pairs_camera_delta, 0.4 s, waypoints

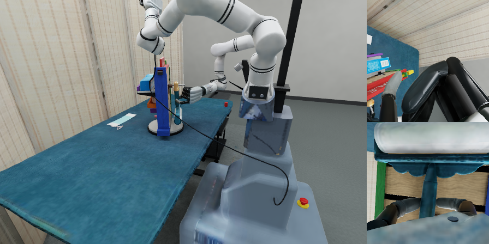R -33 -129 1055, -94 17 29, -18 47 -86, 24, tips -2 96 120, -15 117 149, -15 87 76, -34 79 72, -51 80 66. L -154 -483 866, -24 3 97, 21 -97 8, 88, tips 6 71 142, 17 149 151, 21 87 84, 37 78 73, 54 80 67. Camera 486, -1 -92 -40

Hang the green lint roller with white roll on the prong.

R: position x=-1 y=+6 z=+2 grip=-24 thumb thumb_x=+0 thumb_y=+0 thumb_z=+0 index index_x=+0 index_y=+0 index_z=+0 | L: position x=+0 y=+0 z=+0 grip=+1 thumb thumb_x=+0 thumb_y=+0 thumb_z=+0 index index_x=+0 index_y=-1 index_z=+0 ring ring_x=+0 ring_y=+0 ring_z=+0
